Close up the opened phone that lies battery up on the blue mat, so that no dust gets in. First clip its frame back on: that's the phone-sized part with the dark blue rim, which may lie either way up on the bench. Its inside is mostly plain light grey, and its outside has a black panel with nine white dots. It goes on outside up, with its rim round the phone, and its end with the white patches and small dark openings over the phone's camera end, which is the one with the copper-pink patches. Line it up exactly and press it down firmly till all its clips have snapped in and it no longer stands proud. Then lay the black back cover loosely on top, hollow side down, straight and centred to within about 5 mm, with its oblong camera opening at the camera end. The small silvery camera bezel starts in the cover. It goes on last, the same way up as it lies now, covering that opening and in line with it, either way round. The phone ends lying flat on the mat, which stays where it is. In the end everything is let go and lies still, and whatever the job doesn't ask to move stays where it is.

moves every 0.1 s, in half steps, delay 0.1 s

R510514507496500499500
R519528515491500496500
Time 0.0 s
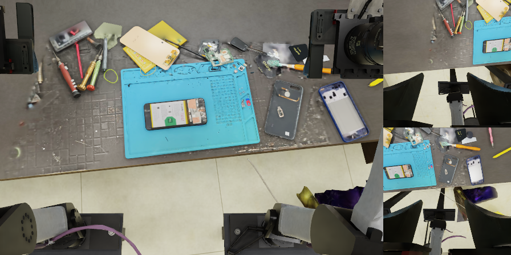C573 R566639320498588547600501503087 L429637317497588547600502502087

R531544529486496492500
R546556542483494489500
R568578557478488486500
R584598564474484485500
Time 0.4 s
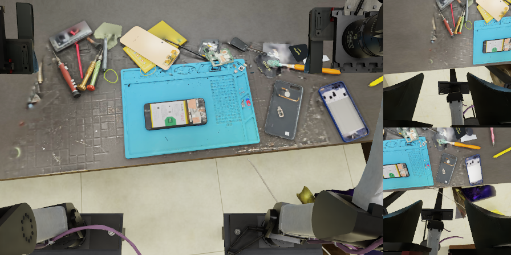C573 R570645325499591541600499504087 L429637317497588547600502502087

R600626564468478483500
R609642558464472485500
R611656542463468486500
R613662531463466489500
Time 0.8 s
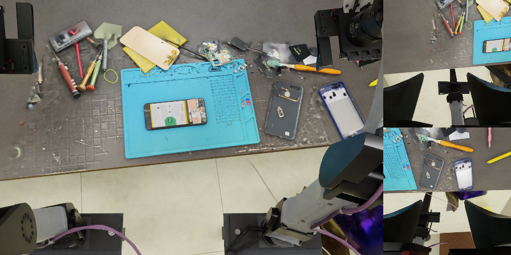C573 R585666335502597524599495513087 L429637317497588547600502502087

R602662512465466493500
R592664502467468497500
R570642491473472499500
R555622487479476501500
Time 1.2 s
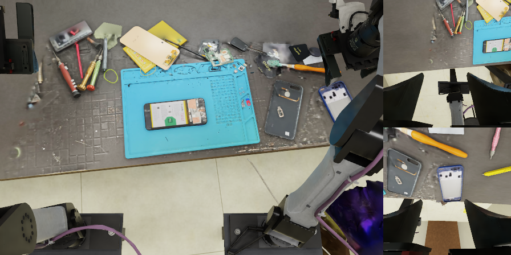C573 R600693339501600506596497527087 L429637317497588547600502502087

R534584488487482500500
R522560491493488500500
R513536493496492499500
R509526494496496499500
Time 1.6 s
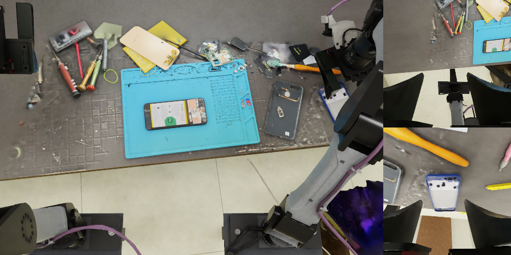C573 R605705337500600500594500535087 L429637317497588547600502502087

R504520498497498500500
R497518500498498503500
R498518499
R498518499
R500516500
R500516500
R500516500
R500514500
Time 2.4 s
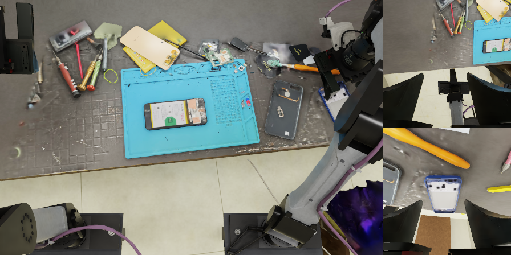C573 R605706337500600499594500535087 L429637317497588547600502502087

R500514500
R500512500
R500510500
R500508500
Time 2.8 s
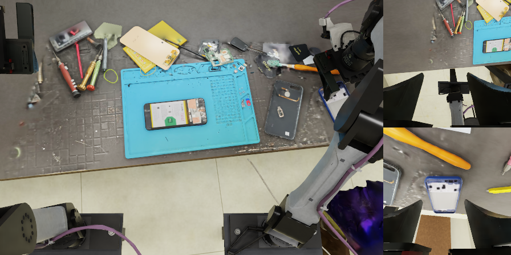C573 R605707337500600499593501536087 L429637317497588547600502502087

R500508500
R500508500
R500510500
R500510500
R500508500
R500508500
R500508500
R500508500
R500508500
R500508500
R500506500
R500504500
R500504500
R500504500
R500504500
R506490499504500498500
R510476500508500496500
R511478496508500496500
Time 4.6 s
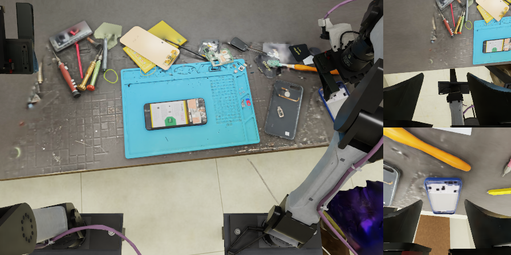C573 R605708337500600499593501536087 L429637317497588547600502502087

R512478494511500496500
R510480493511502496500
R511478496511502496500
R507496498507500498500
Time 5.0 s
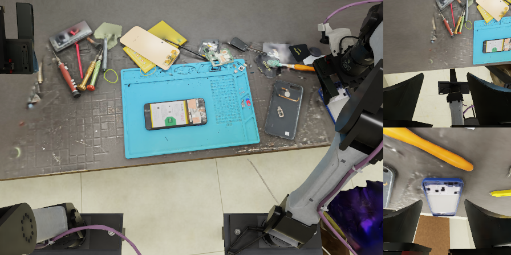C573 R606711336500600499593500536087 L429637317497588547600502502087

R504516495501500498500
R502516497
R502516497
R502516497
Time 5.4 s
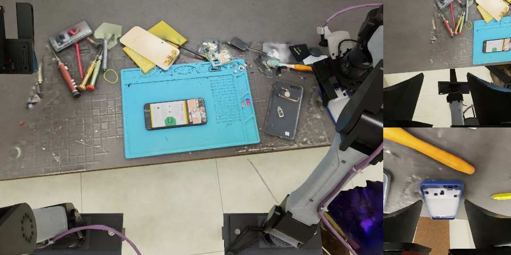C573 R606713335501600500593499537087 L429637317497588547600502502087

R502516494
R502512494
R501508496
R498506496
